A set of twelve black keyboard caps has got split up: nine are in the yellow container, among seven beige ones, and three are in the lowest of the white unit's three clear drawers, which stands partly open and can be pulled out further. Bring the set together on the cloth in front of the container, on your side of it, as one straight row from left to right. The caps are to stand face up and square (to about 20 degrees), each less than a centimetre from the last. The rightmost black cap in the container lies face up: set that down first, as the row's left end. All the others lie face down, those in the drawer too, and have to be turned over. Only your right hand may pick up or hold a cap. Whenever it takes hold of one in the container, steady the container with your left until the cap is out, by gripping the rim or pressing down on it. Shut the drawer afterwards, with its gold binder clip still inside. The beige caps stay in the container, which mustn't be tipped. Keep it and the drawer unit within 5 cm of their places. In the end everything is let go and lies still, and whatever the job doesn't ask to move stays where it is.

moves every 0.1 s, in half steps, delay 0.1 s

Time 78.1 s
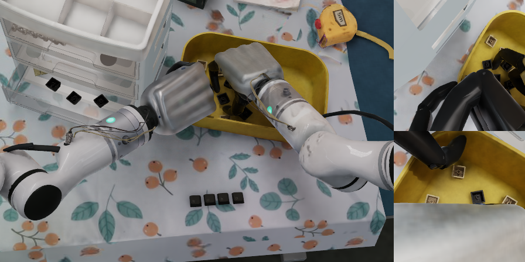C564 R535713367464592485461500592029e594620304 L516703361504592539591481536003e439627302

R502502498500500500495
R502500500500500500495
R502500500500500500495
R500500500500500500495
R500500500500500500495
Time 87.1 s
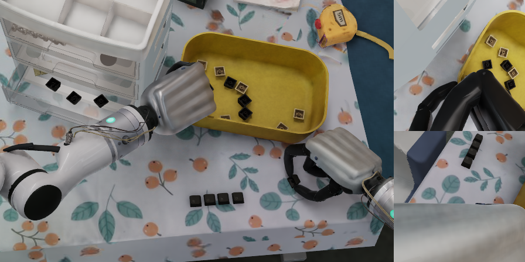C564 R562712332439577481453484587016e607621290 L516703361504592539591481536003e439627302

R465488486505508472500
R457490484505510472500
R452492481507510473500
R452494481507510473500
R455494483507510475500
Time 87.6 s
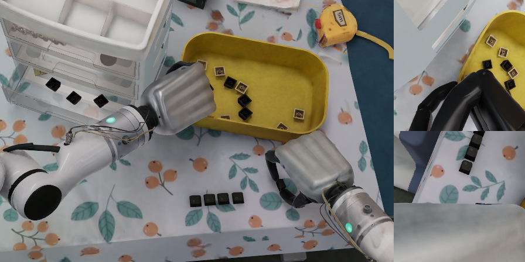C564 R556711329466594492455492589016e607617291 L516703361504592539591481536003e439627302

R469494489503506488500
R475496491503506486500
R486500495507508473500
R475498493505506488500
R478500496505506486500
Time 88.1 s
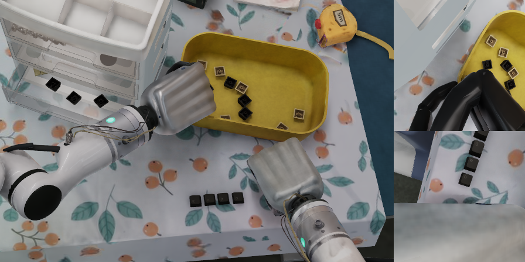C564 R550711326486599498458496591016e602627291 L516703361504592539591481536003e439627302

R490502499509508471500
R479502494509510471500
R480502496509510471500
R486502499509510469500
R488502501511510469500
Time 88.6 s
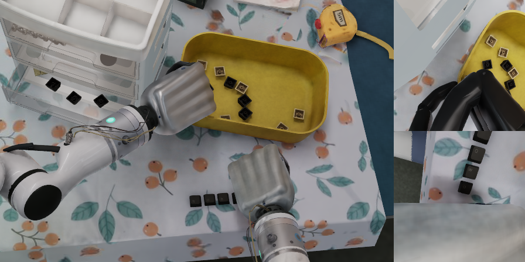C564 R548711325510599505463500593016e591639288 L516703361504592539591481536003e439627302

R492506501508508477500
R496508500506506485500
R500502502505502492521
R498500502502500498521
R500498502500500498511
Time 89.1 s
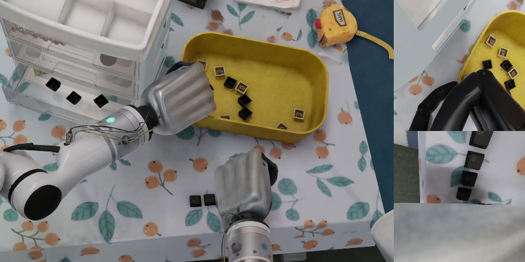C564 R547713325529595510468500595017e579647285 L516703361504592539591481536003e439627302

R500498502500500500505
Re503502492
Re503502492
hold
hold
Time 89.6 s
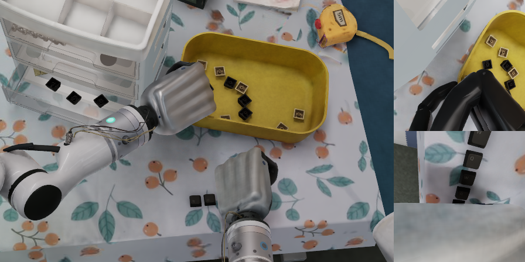C564 R547712325529595510468500595024e580647285 L516703361504592539591481536003e439627302

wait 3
R505482509506500501500
R510464519510500503500
R517456532511494513509
R518456538510486523509
R524456541507480525506
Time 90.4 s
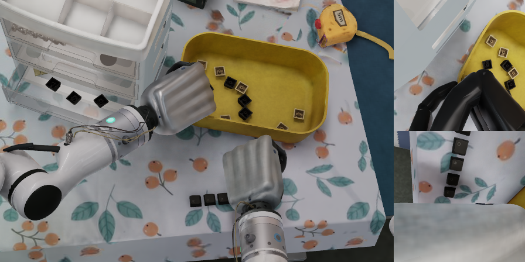C564 R549706330521596517466491593028e585643287 L516703361504592539591481536003e439627302

R524458541507478525500
R522460544507478525500
R519462548506476523500
R508466555502474522500
R504470563500474522500
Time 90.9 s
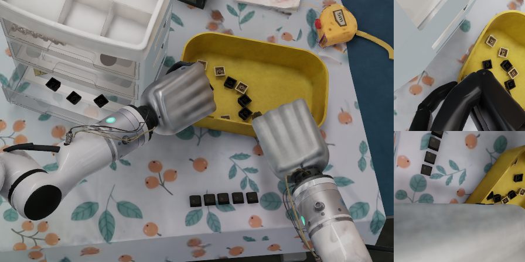C564 R552695341490597523453475585029e601624294 L516703361504592539591481536003e439627302

R489482567496472520500
R479494568492470517500
R485500545495480508500
R490514541490482501500
R476526536479480506500
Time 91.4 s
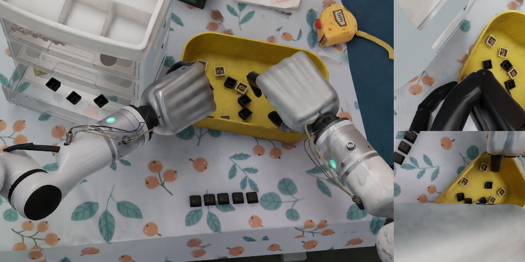C564 R547692355469594512441471576029e602609302 L516703361504592539591481536003e439627302

R488518535488484501500
R498524518486488497500
R499534508482488496500
R499532512484488496500
R501520508492492495500
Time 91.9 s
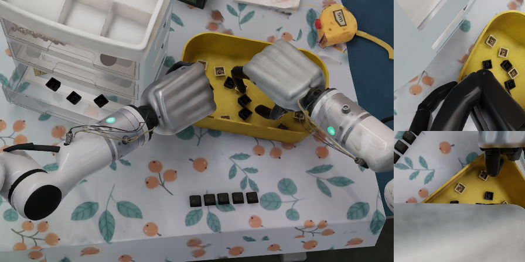C564 R544699360466594493433481572029e597605308 L516703361504592539591481536003e439627302

R502516504492494495500
R500518500490494499500
R502518502492494497500
R502518500492494497500
R500516500492494499500
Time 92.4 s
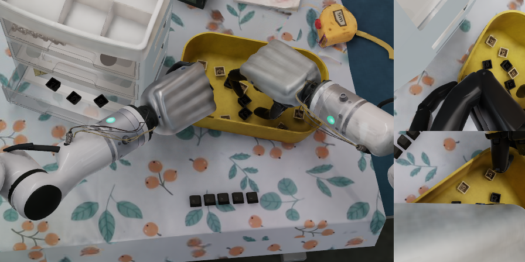C564 R544702361468594485429487570029e594605310 L516703361504592539591481536003e439627302

R502518500492494497500
R502514500494496497500
R500506502
hold
hold
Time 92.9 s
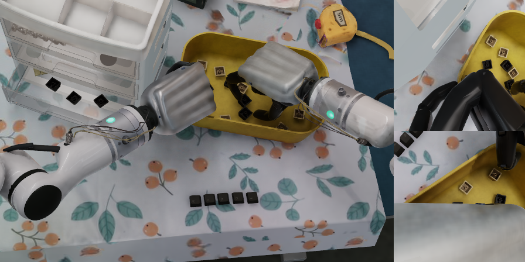C564 R544705361469593479427492568029e591606311 L516703361504592539591481536003e439627302

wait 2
R500514498494498497500
R500522498490498495500
R500524500493500493500
R500518502494500495500
R500514500494500497500
